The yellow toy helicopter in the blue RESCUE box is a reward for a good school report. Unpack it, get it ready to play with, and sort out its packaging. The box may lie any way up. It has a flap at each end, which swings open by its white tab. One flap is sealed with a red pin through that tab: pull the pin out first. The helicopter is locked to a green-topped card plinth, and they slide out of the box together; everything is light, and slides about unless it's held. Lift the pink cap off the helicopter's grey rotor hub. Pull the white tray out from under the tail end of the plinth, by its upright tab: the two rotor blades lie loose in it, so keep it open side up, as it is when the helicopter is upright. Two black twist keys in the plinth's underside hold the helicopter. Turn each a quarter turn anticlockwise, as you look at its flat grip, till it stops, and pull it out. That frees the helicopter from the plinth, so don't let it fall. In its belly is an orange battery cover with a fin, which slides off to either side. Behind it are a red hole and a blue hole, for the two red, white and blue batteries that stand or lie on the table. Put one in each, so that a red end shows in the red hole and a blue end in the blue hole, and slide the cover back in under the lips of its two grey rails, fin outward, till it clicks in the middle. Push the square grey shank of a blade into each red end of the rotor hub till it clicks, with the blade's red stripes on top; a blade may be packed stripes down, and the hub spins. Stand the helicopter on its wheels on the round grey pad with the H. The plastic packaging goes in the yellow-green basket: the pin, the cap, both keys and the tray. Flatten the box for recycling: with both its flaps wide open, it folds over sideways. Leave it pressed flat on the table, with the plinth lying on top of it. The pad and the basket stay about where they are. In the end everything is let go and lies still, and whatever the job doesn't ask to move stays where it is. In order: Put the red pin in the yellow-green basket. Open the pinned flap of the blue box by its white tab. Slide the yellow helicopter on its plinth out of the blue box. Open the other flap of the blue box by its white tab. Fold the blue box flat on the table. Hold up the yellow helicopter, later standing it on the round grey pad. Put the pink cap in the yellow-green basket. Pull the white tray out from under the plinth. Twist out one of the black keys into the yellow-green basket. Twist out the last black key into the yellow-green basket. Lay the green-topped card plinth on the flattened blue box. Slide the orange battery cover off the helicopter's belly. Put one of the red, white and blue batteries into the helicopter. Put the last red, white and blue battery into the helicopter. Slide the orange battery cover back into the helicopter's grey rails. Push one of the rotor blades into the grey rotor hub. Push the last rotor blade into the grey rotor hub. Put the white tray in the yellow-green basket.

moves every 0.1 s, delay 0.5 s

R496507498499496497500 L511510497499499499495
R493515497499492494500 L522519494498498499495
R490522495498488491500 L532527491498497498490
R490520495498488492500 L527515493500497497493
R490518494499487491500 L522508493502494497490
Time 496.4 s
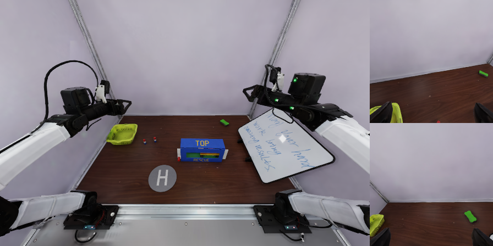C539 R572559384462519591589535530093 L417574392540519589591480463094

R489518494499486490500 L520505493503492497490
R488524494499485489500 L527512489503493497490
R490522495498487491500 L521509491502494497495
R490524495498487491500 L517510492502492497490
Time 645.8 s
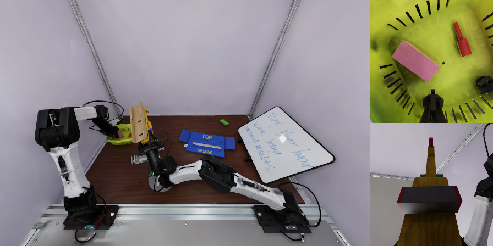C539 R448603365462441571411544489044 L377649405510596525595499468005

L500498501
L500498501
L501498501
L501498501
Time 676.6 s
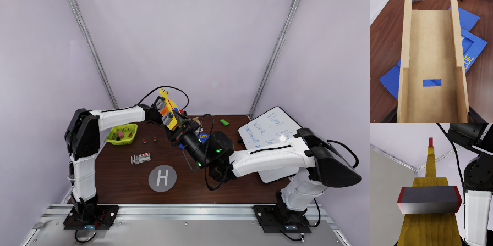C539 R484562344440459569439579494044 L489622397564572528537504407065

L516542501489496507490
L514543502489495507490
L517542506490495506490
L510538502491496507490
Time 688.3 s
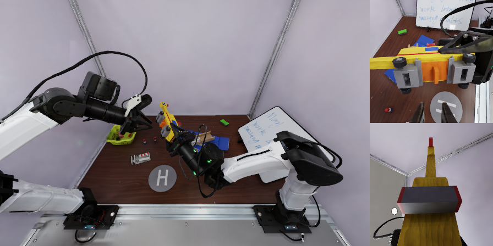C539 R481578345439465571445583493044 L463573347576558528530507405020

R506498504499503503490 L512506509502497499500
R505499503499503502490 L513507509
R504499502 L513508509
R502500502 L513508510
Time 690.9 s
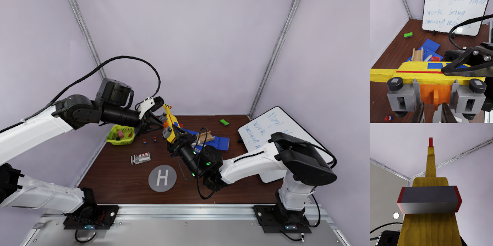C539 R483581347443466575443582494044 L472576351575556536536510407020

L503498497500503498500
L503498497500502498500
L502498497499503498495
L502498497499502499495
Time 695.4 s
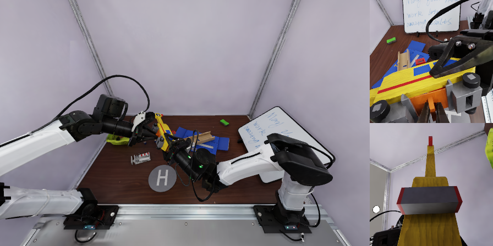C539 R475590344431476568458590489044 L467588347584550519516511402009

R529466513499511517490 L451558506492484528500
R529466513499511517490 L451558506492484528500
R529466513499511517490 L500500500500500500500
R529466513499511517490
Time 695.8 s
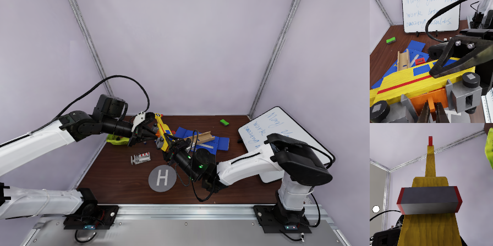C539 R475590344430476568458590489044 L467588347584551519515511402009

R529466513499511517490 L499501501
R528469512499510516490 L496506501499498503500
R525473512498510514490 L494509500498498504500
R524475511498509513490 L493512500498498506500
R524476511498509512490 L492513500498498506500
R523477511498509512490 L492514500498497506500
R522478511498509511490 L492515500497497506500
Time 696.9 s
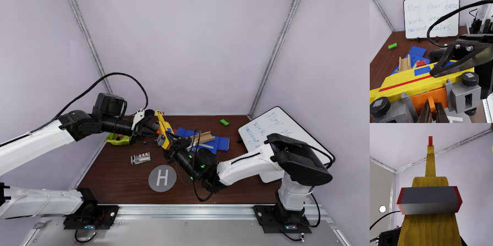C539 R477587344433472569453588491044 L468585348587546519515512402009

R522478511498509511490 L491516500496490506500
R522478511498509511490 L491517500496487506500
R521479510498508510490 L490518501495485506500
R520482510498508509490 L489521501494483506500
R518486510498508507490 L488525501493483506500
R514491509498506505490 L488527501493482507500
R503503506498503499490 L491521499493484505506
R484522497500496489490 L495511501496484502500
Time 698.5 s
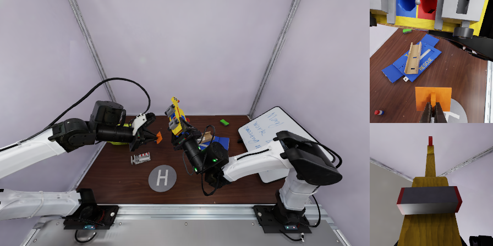C539 R488575349452460578434575498044 L465589347577552538540508409005

R503498501 L501498502
R504498502 L501497502
R504498502 L501497501
R504498502 L501498500
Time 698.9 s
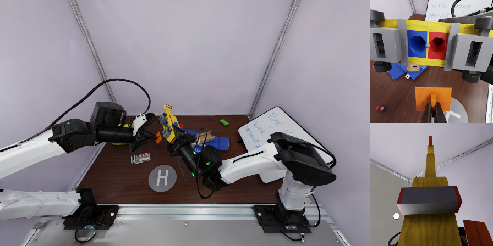C539 R483581347443466575443582494044 L464590347575552540543508410005

R503498501
R503498501
R503498501
R503498501
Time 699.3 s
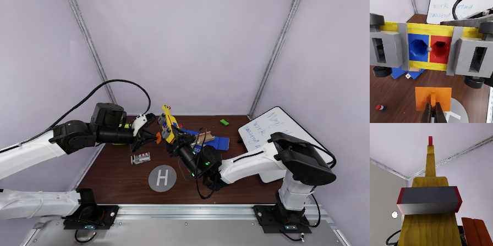C539 R482582347442466574444583493044 L465590347575552542545508411005

R503498501
R503498500
R503498501
R502499501
R502499501
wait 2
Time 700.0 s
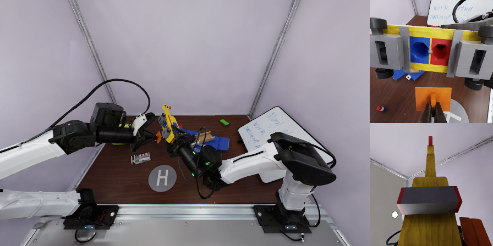C539 R482582347442466574444583493044 L465589348575551542545508411005

hold
hold
L490510507496499503500
L479519513492497505500
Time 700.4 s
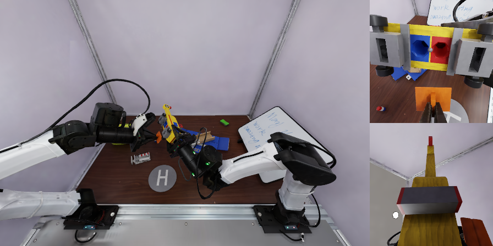C539 R482582347442466574443582494044 L465590348575551542545508411005

L470528519489496508500
L474528514489498508500
L478532510487501509500
L479535510486502510500
L475538514484501511500
L478530511487501509500
L483526511488502508500
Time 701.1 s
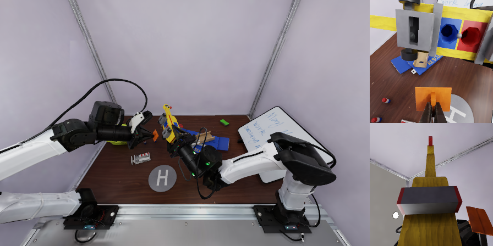C539 R482582347443466574443582494044 L458592353571554545551506414005

L486523514489502508500
L486525521487501510500
L488518517490501507500
L495519517490501508500
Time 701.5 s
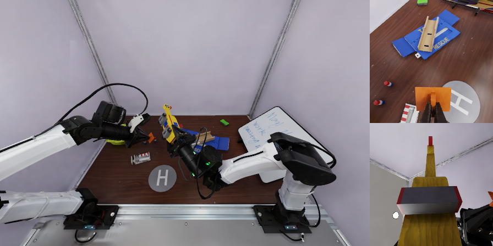C539 R482582347443466574443582494044 L451602359563566541554500416005

L499521517491502510500
L503526523490501512500
L506534525489501515500
L508536521490501516500
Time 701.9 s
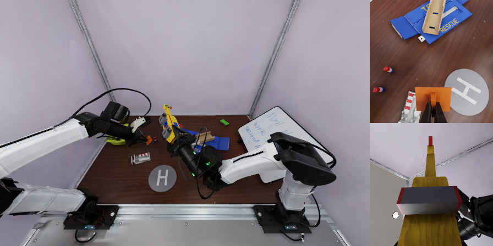C539 R482582347443466574443582494044 L446612365555576534557496418005

L512535519491502517500
L508523512494502513500
L509524511494501513500
L509526509493501514500
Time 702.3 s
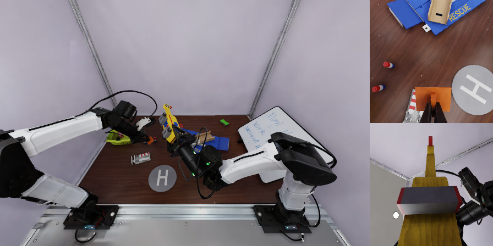C539 R483581347443466574443582494044 L446618371549583528558494418005

L515532512492501516500
L511529508492501514500
L507531505492500514500
L504527503492499513500
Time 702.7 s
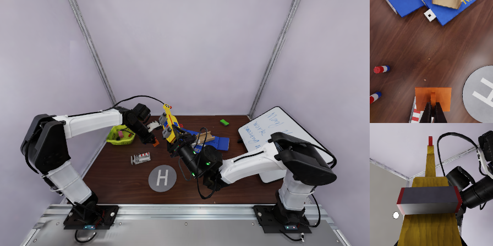C539 R483581347443466574443582494044 L451631378535592519557495418005

L506525505493499512500
L505522501493499510500
L499520497494499508500
L495515496495498506500
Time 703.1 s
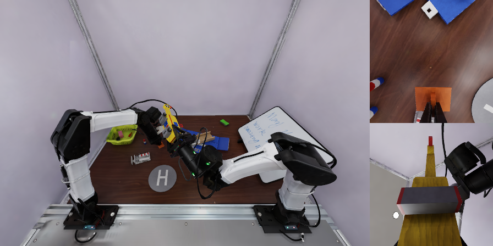C539 R483581347443466574443582494044 L456640382524596514554499416005

L495513497496498505500
L496512497496498504500
L497513497496498503500
L497513497497499502500
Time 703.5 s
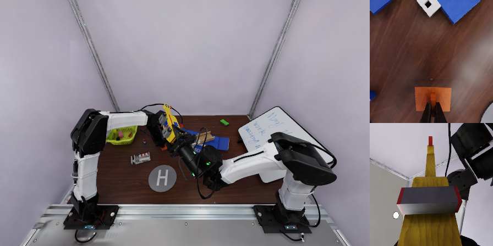C539 R483581347443466574443582494044 L460648385516598510554500416005

L498513497497499502500
L497515496497499502500
L496517495496499503500
L495516494496499503500
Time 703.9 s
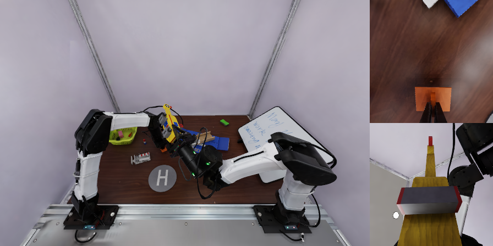C539 R483581347443466574443582494044 L459651384513599509554501416005

L495513494496499503500
L495510494496499502500
L495509494496499502500
L495508494496499502500
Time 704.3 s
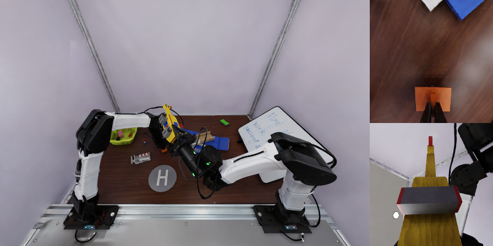C539 R483581347443466574443582494044 L460652385513599510554501416005

L495508494496499503500
L496506495497499502500
L496503495498499502500
L497500496
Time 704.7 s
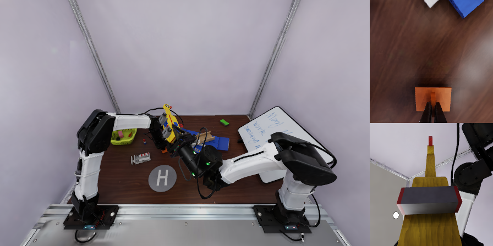C539 R483581347443466574443582494044 L460654385513599510554501416005

L497500496
L497500497
L498500497
L498500497
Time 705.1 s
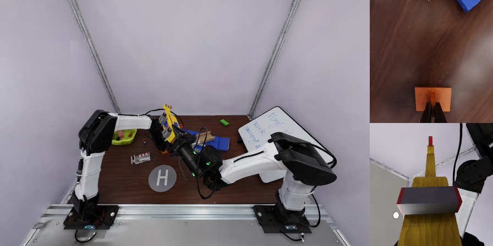C539 R483581347443466574443582494044 L460656385512599508554500416005

L498500497
L499500497
L499500497
L499500497
L499500498
L499500497
L499500497
L499500498
L499500498499500500520
L499500498499500500520
L500499501500500500515
L505495508503500498500
L507494512504500497500
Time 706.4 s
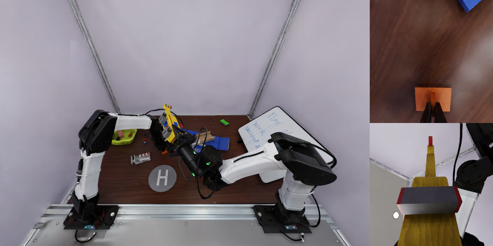C539 R483581347443466574443582494044 L460656385512599508555500417005

L507494511504500497500
L507482511504500497500
L506471510504500497500
L504462508503500498500
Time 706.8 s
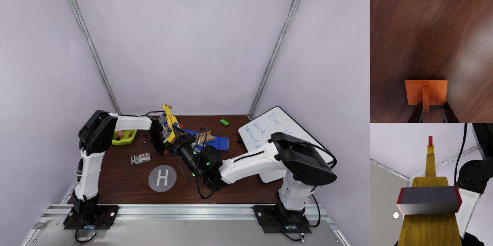C539 R483581347443466574443582494044 L457658381508600503555498417024

L500457503
L484462506501500499500
L470468510501499498500
L459475515
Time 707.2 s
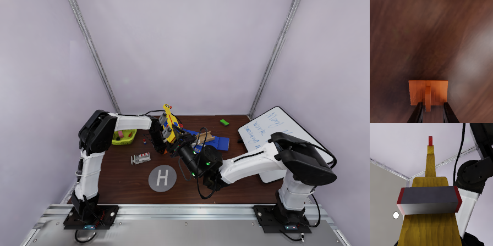C539 R483581347443466574443582494044 L458657382509600504555498417024

L452481520501498498505
L454484519501500497505
L458485517502502496500
L470485511501503496500
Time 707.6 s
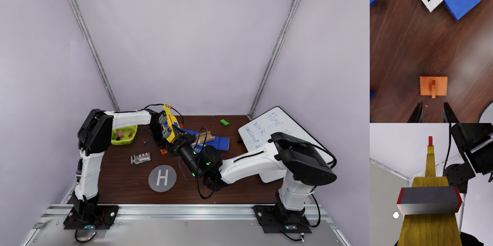C539 R483581347443466574443582494044 L460648385511599507555500416024

L470485510501503495500
L469486511501503495500
L467484514502503495500
L470483514502502495500
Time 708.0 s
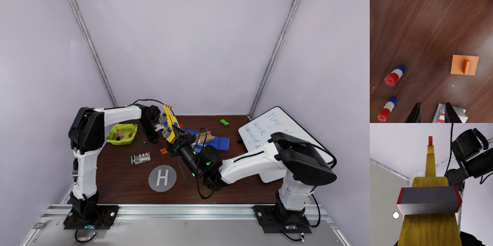C539 R483581347443466574443582494044 L445643392510599509559501420028

L477489512503502495505
L486497508502503495505
L491503504502504496500
L496507503501504496500
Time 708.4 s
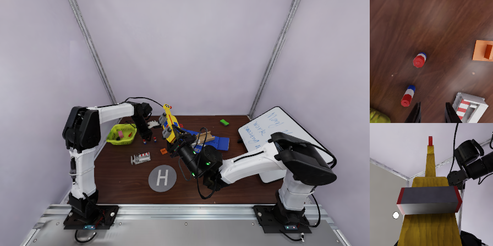C539 R483581347443466574443582494044 L436642396512599509560500420028

L498510502501503496500
L499511502501502496500
L499512501501502497500
L500513501501501497500
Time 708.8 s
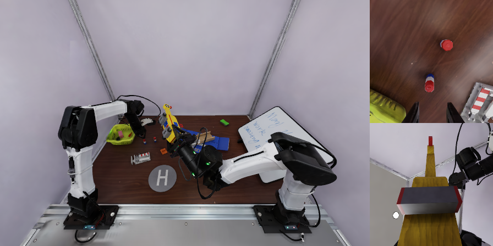C539 R483581347443466574443582494044 L426640400513599511561500421032

L500512501501501497500
L500511501501501497500
L500508502500501497500
L500506502500501497500
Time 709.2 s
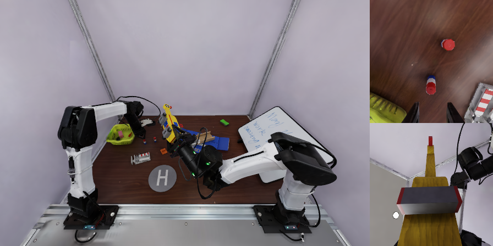C539 R483581347443466574443582494044 L426642400514598511560500420032

L500505501500501497500
L500505501500501497500
L500505501500501497500
L500505501500501497500
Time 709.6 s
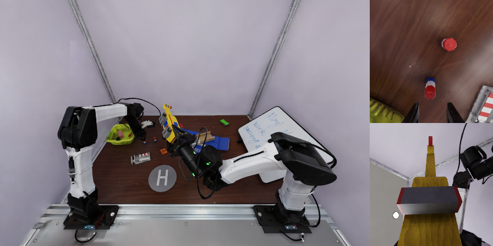C539 R483581347443466574443582494044 L426645400514598511560501420032

L499505500
L499504499
L500502499
hold
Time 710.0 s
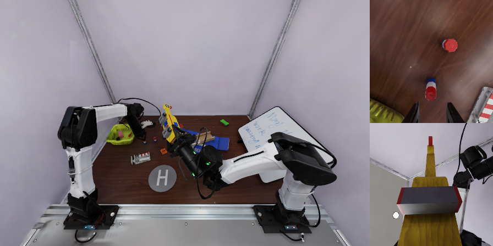C539 R483581347443466574443582494044 L426645400514598512560501420032

hold
hold
hold
L500506501499496500500
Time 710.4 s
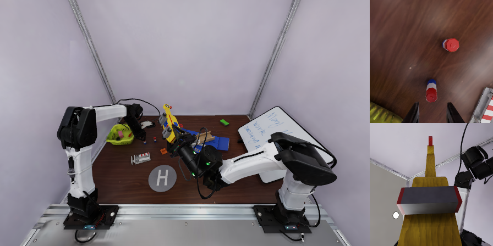C539 R483581347443466574443582494044 L426646401517598512559500420032

L500513502499491500500
L499519503499487500500
L499524503499484500500
L498518504499486501500
L498511505500490501500
L498504505501493501500
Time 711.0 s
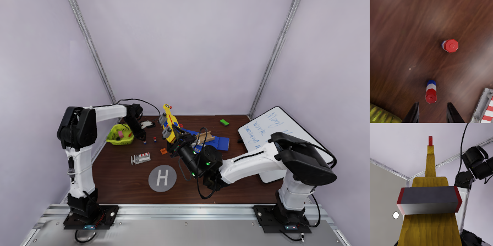C539 R483581347443466574443582494044 L426646401518598512559499419032

L498502504501495502500
L498502502501496502500
L497502502500496502500
L498502501500497502495
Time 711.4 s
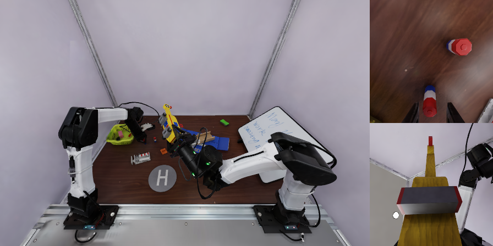C539 R483581347443466574443582494044 L426651400517598512566497425032

L498501501500498502495
L499501500500499501492
L500501500500500501492
L501501500500500500492
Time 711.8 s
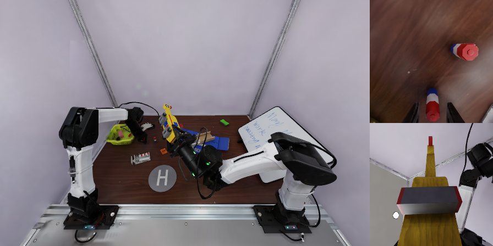C539 R483581347443466574443582494044 L426652401517598514569498427032

L501501500500501500492
L502501500500501500492
L502500500500501500492
L502500500500501500494
